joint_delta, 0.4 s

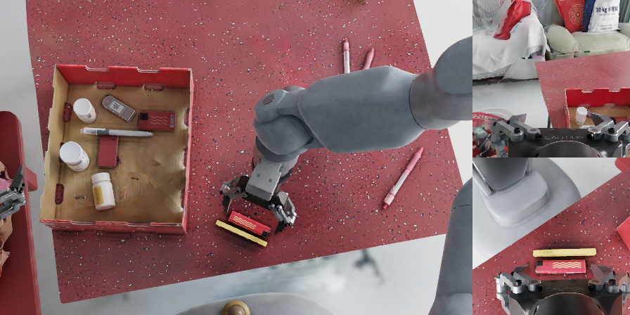R joints 24 65 -105 88 19 10 -42, 292 -60 16, -35 24 -91, 58 82 0, 96. L joints 101 -41 -54 -126 -52 32 1, 425 334 242, 80 -20 -56, -24 -97 0, 101. Camera 110 0 1279, 24 -4 -97, -18 -98 0

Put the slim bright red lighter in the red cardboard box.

R488498510495493496497468
